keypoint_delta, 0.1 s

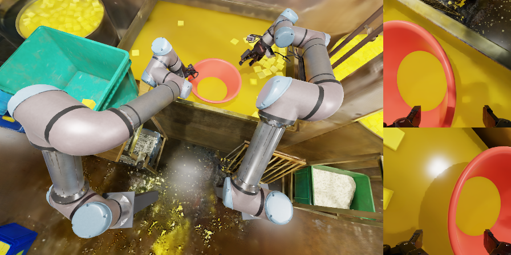R 354 761 697, -39 92 -10, -86 -40 -31, 87. L -7 761 570, 35 92 16, -88 39 -29, 87. Camera 953, 2 94 34, 100 -3 0

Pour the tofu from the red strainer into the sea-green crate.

R502494500504501501496498498 L498494499496502499504498501
